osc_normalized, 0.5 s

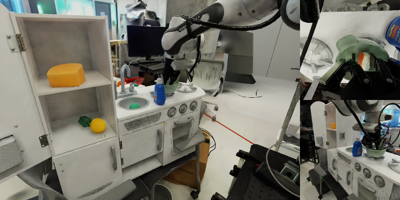R 788 -164 317, 21 -7 -98, 26 97 -1, 42. Camera 273 515 606, 63 -67 -40, -73 -69 0

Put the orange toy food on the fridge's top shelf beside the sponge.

[-0.004, -0.003, -0.002, -0.003, 0.003, -0.004, 0.04]
